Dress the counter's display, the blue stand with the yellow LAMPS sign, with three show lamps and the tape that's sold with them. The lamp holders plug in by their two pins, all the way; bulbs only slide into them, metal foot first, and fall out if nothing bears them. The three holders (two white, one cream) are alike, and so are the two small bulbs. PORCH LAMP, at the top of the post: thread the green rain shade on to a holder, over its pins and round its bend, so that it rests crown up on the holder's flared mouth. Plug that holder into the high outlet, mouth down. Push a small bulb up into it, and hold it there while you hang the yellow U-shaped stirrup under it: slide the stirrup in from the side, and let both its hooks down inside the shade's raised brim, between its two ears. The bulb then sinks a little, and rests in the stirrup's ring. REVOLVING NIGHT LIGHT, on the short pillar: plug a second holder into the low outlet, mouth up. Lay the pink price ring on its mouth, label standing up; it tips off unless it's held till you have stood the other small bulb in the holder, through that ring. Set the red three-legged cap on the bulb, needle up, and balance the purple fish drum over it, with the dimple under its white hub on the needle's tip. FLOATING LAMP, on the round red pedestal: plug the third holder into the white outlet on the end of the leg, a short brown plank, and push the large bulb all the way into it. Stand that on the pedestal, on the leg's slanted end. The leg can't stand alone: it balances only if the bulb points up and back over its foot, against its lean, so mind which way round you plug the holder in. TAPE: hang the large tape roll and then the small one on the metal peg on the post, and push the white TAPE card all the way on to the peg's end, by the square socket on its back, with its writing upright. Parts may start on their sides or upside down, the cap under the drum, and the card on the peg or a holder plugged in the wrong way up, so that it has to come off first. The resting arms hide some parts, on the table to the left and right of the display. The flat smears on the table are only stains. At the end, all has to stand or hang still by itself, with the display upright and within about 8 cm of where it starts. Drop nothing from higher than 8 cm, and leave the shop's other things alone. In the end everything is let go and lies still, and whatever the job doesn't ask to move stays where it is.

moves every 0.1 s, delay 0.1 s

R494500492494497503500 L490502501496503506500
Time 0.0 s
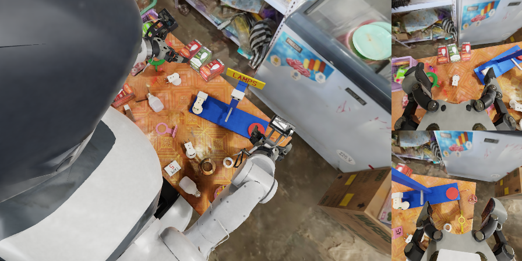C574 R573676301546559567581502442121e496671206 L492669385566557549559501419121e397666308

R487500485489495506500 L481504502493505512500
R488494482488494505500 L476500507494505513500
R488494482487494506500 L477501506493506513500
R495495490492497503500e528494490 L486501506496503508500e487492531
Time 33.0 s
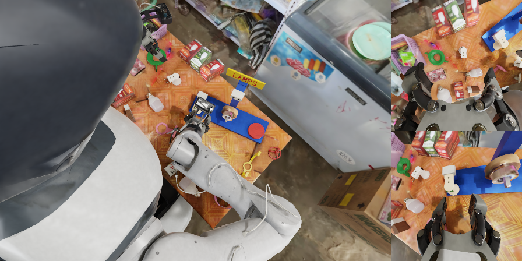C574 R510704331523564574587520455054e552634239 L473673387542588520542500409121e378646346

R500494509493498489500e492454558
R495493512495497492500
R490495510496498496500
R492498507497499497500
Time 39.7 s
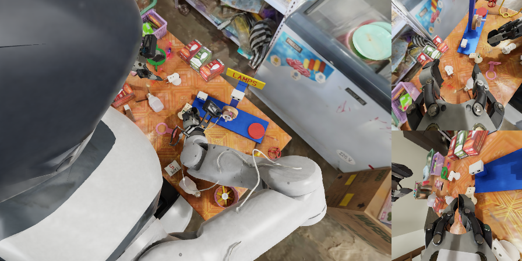C574 R499693333485540590560576476000e556609252 L477672360584554498487517402069e355640325

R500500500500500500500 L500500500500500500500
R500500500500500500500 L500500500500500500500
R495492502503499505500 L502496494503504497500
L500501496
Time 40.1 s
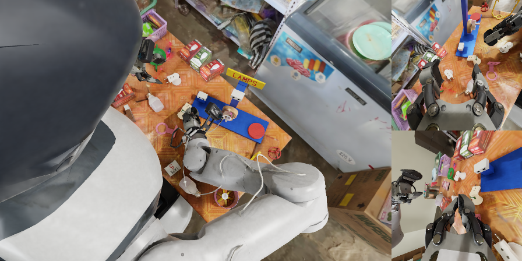C574 R498691333483536592555581478000e557610250 L477673358586551496483520404069e354640322

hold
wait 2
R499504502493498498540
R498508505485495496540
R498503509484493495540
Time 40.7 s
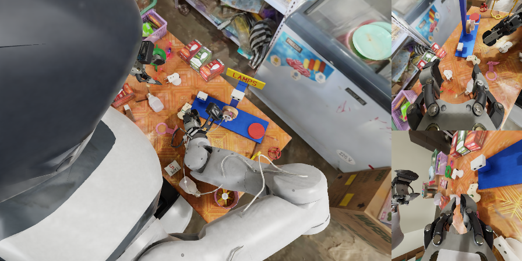C574 R498695332480551584558575468036e556605251 L477673358586551496483520403069e354640322

R498502510484493494524
R499504510484494494511
R498503511484494494500e492483513
R499504511484493494500e490486514
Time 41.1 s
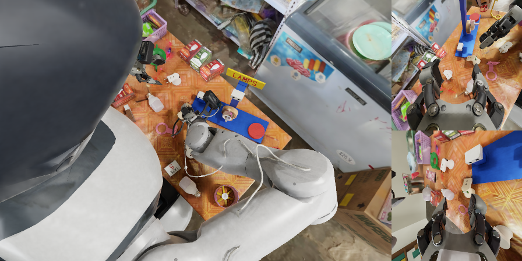C574 R498698334478570568566562457052e554597256 L477673358586551496483520403069e354640321

R499503511485494495500
R500505511484494494500
R498505511484493494500
R498505512484493494500
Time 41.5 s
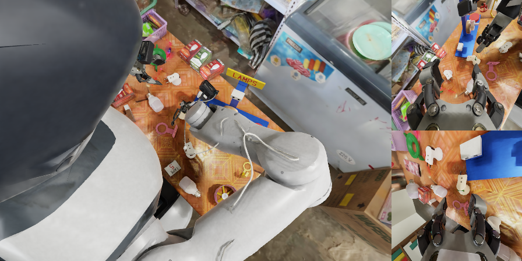C574 R497702336478586545574545449053e548593264 L477673358586551496483520403069e354640321

R498505511483494494500
R499505511485495495500
R499504511488495495500e478504520
R500504508490496495500e481507516
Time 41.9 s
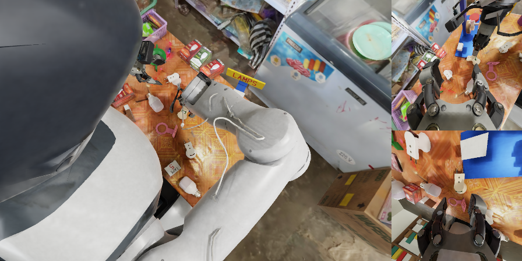C574 R497704339483596520581526447053e537592274 L477673358586551496483520403069e354640321

R497505507490496497500
R497505506490496497500
R499506507489496496500
R499504505493497497500
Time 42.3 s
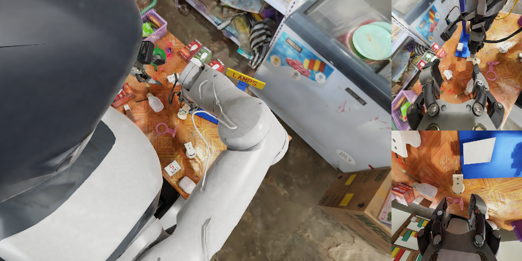C574 R496706340485599505584516448053e531594279 L477673358586551496483520403069e354640321

R500502505e498508502
Re505506498
hold
hold
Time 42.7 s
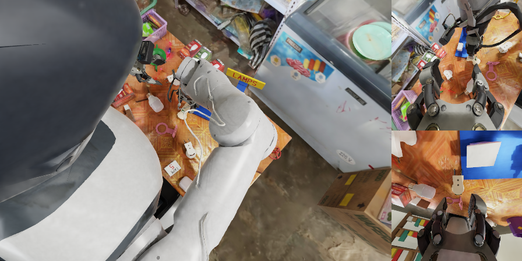C574 R496707341486599504585514448053e528597281 L477673358586551496483520403069e354640321

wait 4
R499511500
R498519500500499501500
R497518499
R497515499e501519499
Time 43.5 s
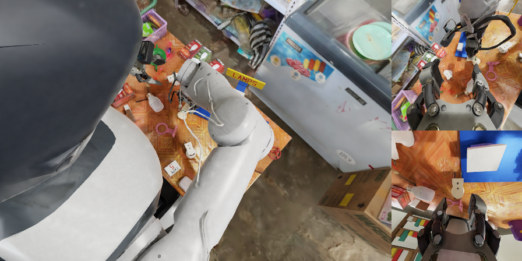C574 R496712341485599504585514449053e528601281 L477673358586551496483520403069e354640321

R497513500e502520498
R495512499
R497508500
R498507500
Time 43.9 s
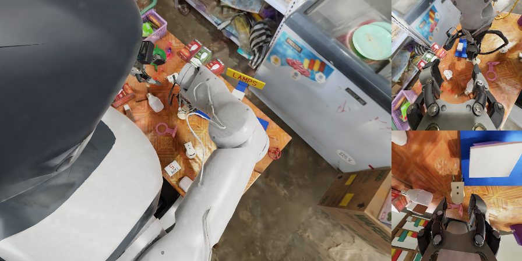C574 R495716342485599503585514449053e528606281 L477673358586551496483520403069e354640321

R498507500
R498508500
R499508501e501513498
R498507500e502514497
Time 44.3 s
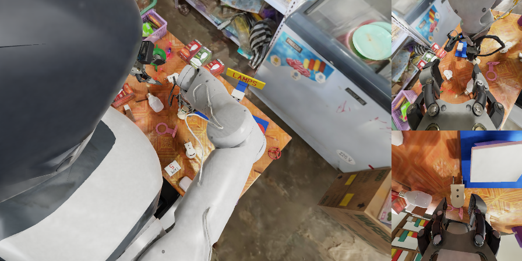C574 R495719342487599504585513450053e527609281 L477673358586551496483520403069e354640321

R496505499
R498502500500500501460
R500500500500500501460
R500500500500500501460
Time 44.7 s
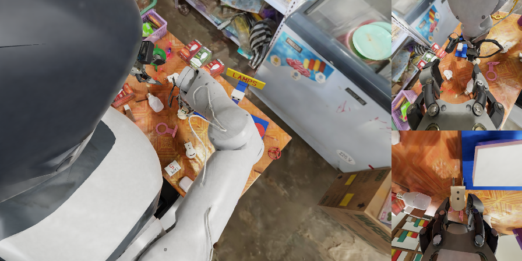C574 R494720342485599503585515449033e528611280 L477673358586551496483520403069e354640321

R500500500500500500467
R500500500500500500467
R500500500500500500467
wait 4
R500486500
R499471501
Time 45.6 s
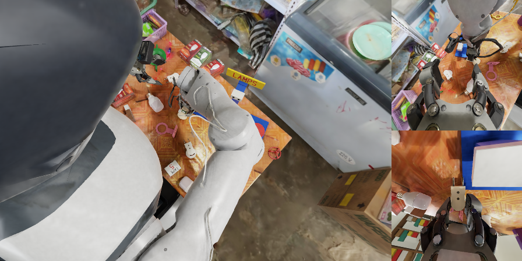C574 R494717341485599503585514449033e530609279 L477673358586551496483520403069e354640322

R495465502503501504490
R492468501505503508490 Le496492507
R489473498507505513490 Le495491508
R485475498509505516490e534504473 L499501498
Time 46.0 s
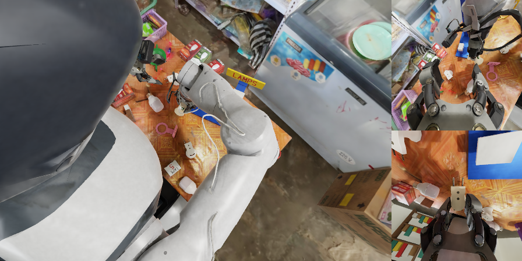C574 R491706342475596510581527447033e536605275 L477673358586551496484521403069e354639323

R486477497508506516490
R486478498508506517490
R489481498509506517490
R492484498509506517490
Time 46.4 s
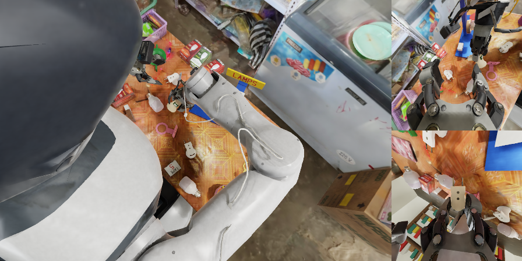C574 R485697342455585525567551447033e547608265 L477673358586551496483520403069e353638324

R494486498508506517490 Le497494505
R495487499508507517490 Le497494506
R497488499508507516490e513524470
R497488498508506516490e510526471
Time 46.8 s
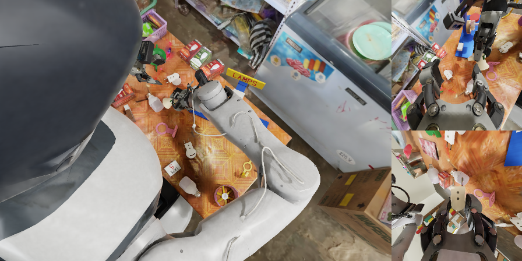C574 R483690342438566542546574450033e554615252 L477673358586551496483520403069e352637325

R497488499508506517490
R497490499508506517490
R498490499508506517490
R498491499508506517490
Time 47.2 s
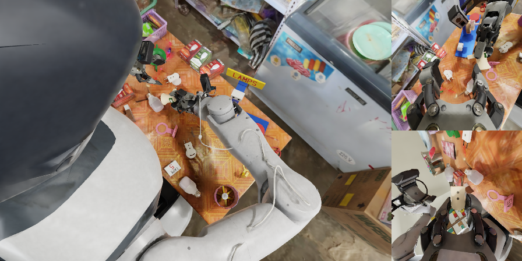C574 R482686342429546553525587457033e556623244 L477673358586551496483520403069e352636325

R500491499508506516490 L495496495500506496500
R501492500507506516490 L490492490500513492500
R501492500507507517490 L485495494500513493500e491481510
R500492501508507517490e490528484 L486495495500512493500e491477515
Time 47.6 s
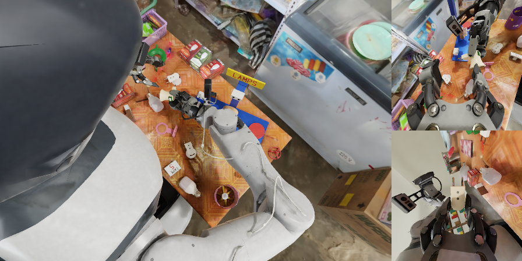C574 R481680343426518565497595469033e554633237 L474668353589541480469522408069e350633326

R500493500508506516490e488529486 L485496492501514494500
R500493501508506516490 L485496492501514493500
R500497500504504510490 L491498499501507496500e497482515
R499497500504503509490 L493498500500505497500e496476520
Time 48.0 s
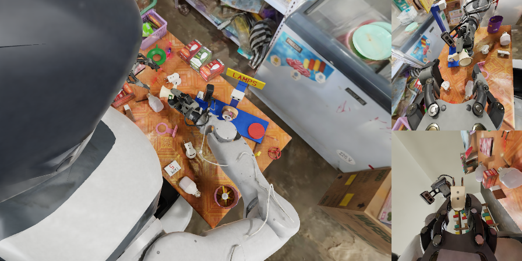C574 R482679343429501570479595478033e550640234 L470666350589533468458527413069e349628330

R499492501506503510490 L490498493500509497500
R499496501505503510490 L490500495500508497500
R498497501503502506490 L494501499500504498500e501482516
R498496501503503508490 L498502502e500478518
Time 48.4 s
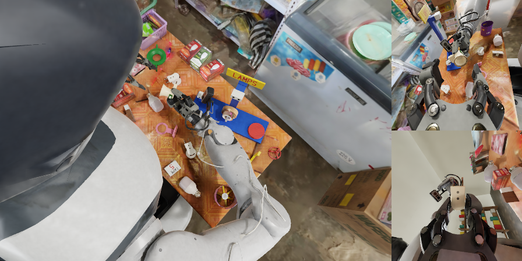C574 R482676343432487572467593486033e547645233 L468663347587527459452530418069e348621336

R499492502506504511490 L497504500
R498495501505503510490 L498504501
R498494501505504511490 L499502502e501489509
R499492501506504512490 L500501503e502486511
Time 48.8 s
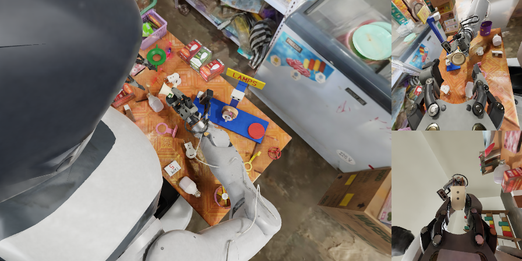C574 R483673343439472574453588496033e542650233 L468664347587528458451529418069e348616339

R498495501505503511490 L498503502
R499497502503502506490e487511499 L499502503
R499499501e494506498 L499502503
L499501503
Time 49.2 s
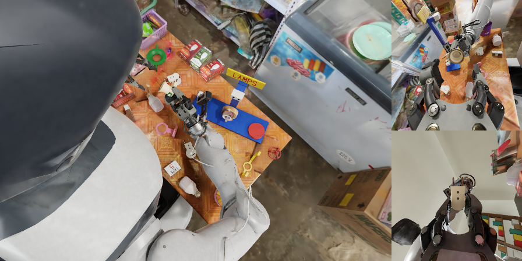C574 R482672344445463575445584501033e538654233 L467664347586528458450529418069e349614341

L499501503
L499501503
L500501503
L500501503
L500501502
L499501502
L499501502
L500501502
L500501502
L500501502
L499501502
L499501502
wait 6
L509503496
L516506492
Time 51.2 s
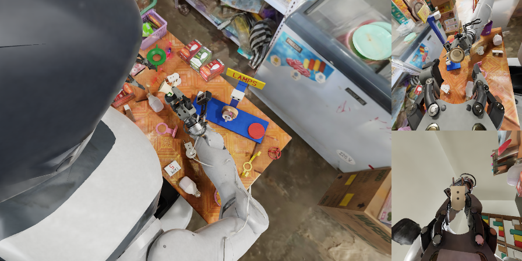C574 R482672344445462574445584501033e538654233 L469666347587529459451529418069e350614343

L514505491500501501500
L512502492
L512501492
L511501492
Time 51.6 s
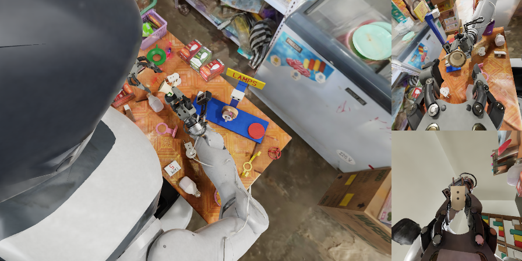C574 R482672344445462574445584501033e538654233 L473668345586530459451528418069e352616345

L508500494
L507500496
L507500496
L507501495
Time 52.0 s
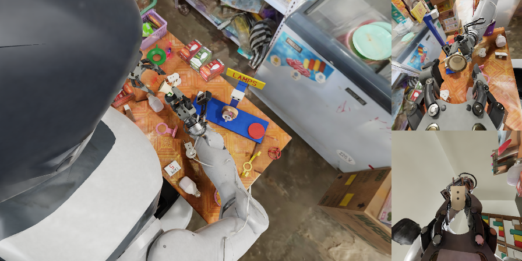C574 R482672344445462574445584501033e538654233 L476668344586529458451529418069e353618345

L507501495
L507501495
L505500496499500500460
L502500497499500500460
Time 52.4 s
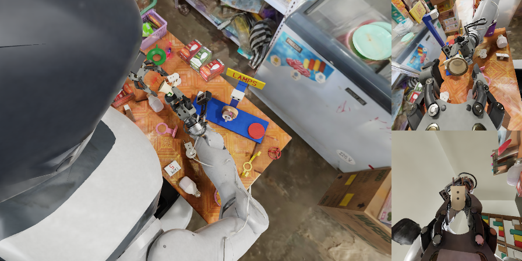C574 R482672344445462574445584501033e538654233 L478669343586529459451528418056e354621345

L500499498500500500460
L501499498500500500460
L501499498500500500460
L501499498500501500460
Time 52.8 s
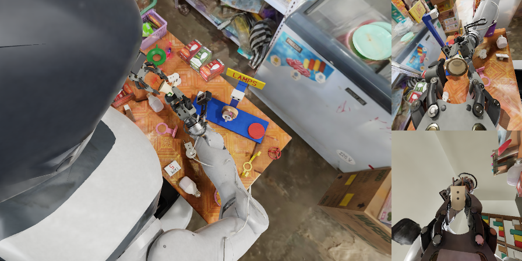C574 R482672344445462574445583502033e538654233 L478669342586529459451528418048e354621345

L501499498
hold
L500499498
L500499498
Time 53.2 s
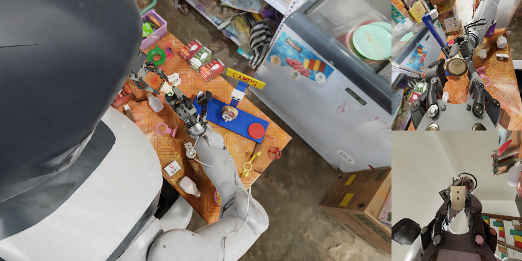C574 R482672344445462574445584502033e538654233 L478669342586529458451528418048e354621345

L500499498
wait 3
R499500500500500500516
R499500500500500500516
R499500500500500500514
hold
hold
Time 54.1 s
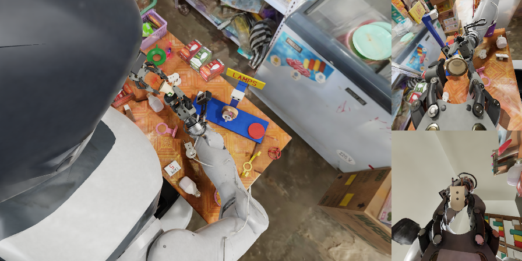C574 R482672344445462574445584502048e538654232 L478668342586529458450528418048e354621345

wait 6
R507505490
R515510481
R520514477499501498500
R520513478499501497500
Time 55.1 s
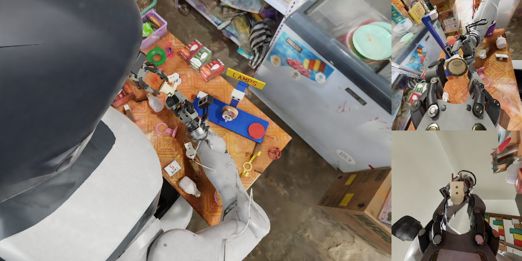C574 R487675337444463574446584502048e540653227 L478668342586529458450528418048e355622346

R515510480499501492526 L507509499504501506490
R511510483498503488526e512491476 L514518497507503513490
R509506485498503484516e514488475 L519516496508504514490
R508505486498504483500 L520515496508504513490e524516515
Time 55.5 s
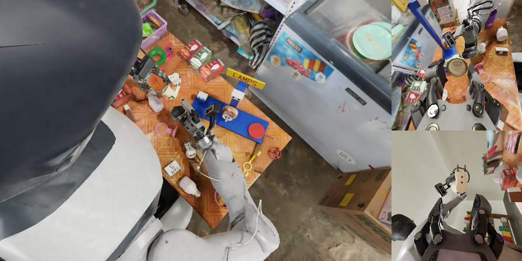C574 R489679331441474577460592501073e544650220 L482676341578547458443525422048e359625348

R509504487498504482500 L521515496508505513490e528516517
R508504487498503482500 L520516495508505513490
R513505487498503482500 L521516497508504513490
R516506487497503482500 L520518498508504514490
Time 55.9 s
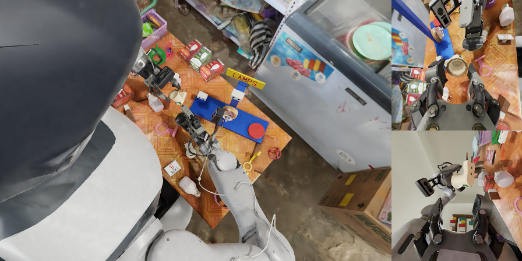C574 R492681326440492580485599499073e549644212 L488684339563567461433521428048e371632354

R523508488497503482500 L521517498508504514490e542510519
R527508488498503482500 L521517497508504514490e545505520
R534510489497503482500 L519517498508504513490
R536510489497502483500 L519516498507504512490
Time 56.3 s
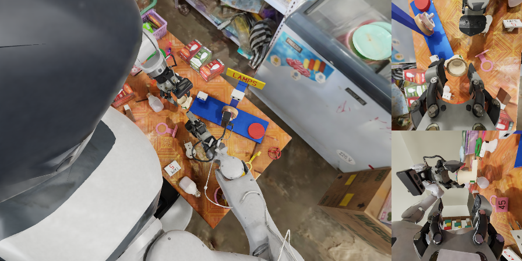C574 R501685321443510582511599495073e553637205 L495692338545582466426514435048e387637359

R529507492498502488500e502490485 L514511499504503509490
R529507493498502490500e500493487 L513509498504502508490e530496510
R532509492498502489500 L512513500505502509490e532494510
R535510493498502488500 L512512499505503509490
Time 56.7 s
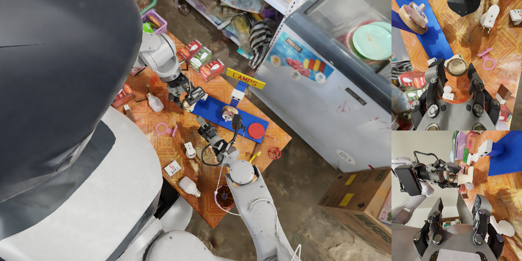C574 R512689318448522582527596492073e554633200 L500697337532590470422508438048e400638362

R526507496499502492500 L509508500504501506490
R521505497499502494500 L508506500503501504490
R520505496499501494500 L507507500502501505490e519492505
R521505497499501494500 L507506500502501505490e519489507
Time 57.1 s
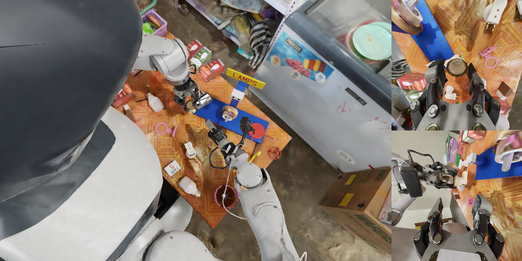C574 R520692316451528583537592490073e555630198 L502700336524593474420504440048e409637363

R518504497499501495500 L506505501503501504490
R515503498499501496500 L505504501502501503490
R513503498499501496500 L504503500501501502490
R511502499499501496500 L503503501502500502490e509490505
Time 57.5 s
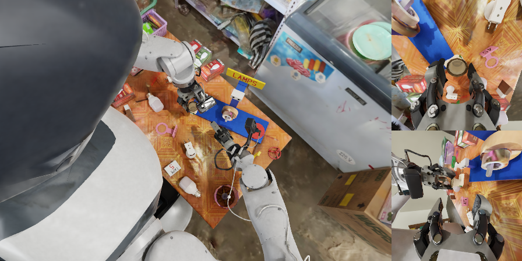C574 R525693315453532583542590489073e555629197 L504702336519595476419502442048e415634364

R511502499499501497500 L503503500e510488506
R511501499500501497500 L503503502502501502490
R511501498 L503503503
R509501499 L503502501
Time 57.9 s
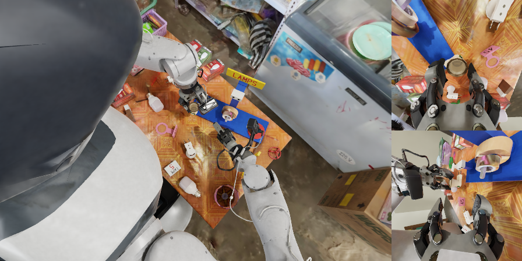C574 R527694314455534583545589488073e555628197 L505703336517596478418501442048e417632365

R506500500 L502501501e505494503
R503499500 Le504494503
R503499500 L501500503
R503499500 L500501503
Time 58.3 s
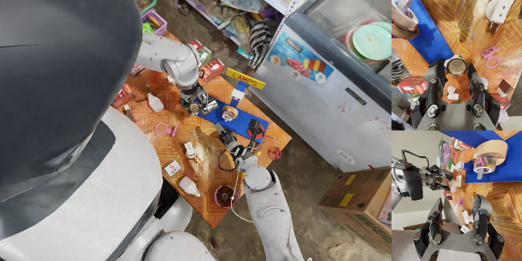C574 R528694314455534583545589488073e555628196 L505703335517596478418501443048e419631366

R503499500 L500501503
R503499500 L500501502
R503499501 L501501502
R502500501 L501501502
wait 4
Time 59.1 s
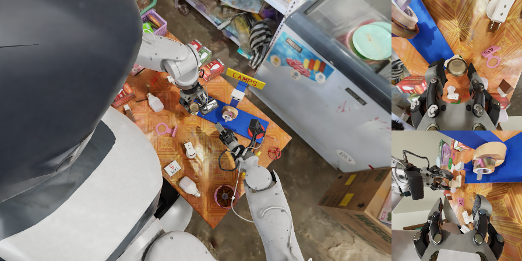C574 R529694314456534583545588488073e556628196 L505703336517596478418501442048e419631366

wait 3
L502499502501501501490
L503499504
L504499505501501500490
L502500503
